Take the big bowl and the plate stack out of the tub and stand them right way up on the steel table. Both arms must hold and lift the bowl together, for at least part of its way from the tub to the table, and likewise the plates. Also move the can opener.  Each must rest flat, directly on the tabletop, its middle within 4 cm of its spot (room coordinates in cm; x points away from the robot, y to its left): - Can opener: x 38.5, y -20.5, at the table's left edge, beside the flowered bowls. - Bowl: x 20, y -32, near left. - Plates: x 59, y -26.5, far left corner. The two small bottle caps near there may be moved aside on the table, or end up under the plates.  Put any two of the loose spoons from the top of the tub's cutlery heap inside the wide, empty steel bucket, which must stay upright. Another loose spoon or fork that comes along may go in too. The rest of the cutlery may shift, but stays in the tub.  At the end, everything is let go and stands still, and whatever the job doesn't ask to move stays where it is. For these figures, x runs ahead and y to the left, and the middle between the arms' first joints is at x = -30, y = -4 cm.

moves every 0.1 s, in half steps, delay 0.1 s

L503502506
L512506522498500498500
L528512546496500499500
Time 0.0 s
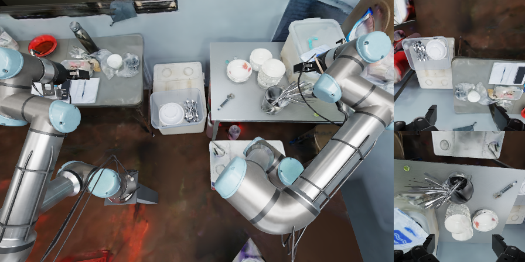C568 R606667386498588548400500495087 L378662376500586551400502497087

L548522579491500497500
L570534612489500496500
L594552644485500495500
L617576670481500493500
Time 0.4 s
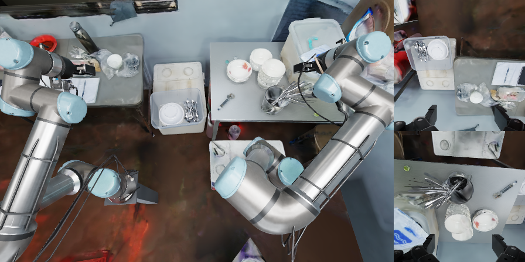C568 R606667386498588548400500495087 L384665386501588548400504496087

L639602693479500494500
L614588653483500495500
L630612662481498495500
L647640669479498496500
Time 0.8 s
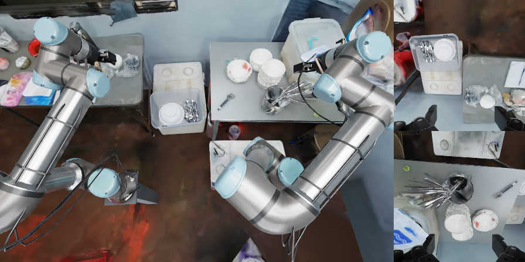C568 R606667386498588548400500495087 L397674405503591542400505496087

L621618635483498495500
L644654647481498495500
L662692650477498496500
L635660619481498497500
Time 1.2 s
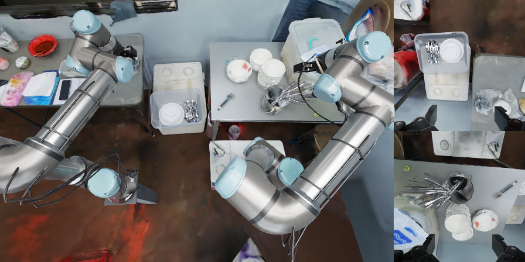C568 R606667386498588548400500495087 L415692425505594533400507494087

L656702623479498498500
L614654585486498498500
L636698590482498499500
L654744589480496501500
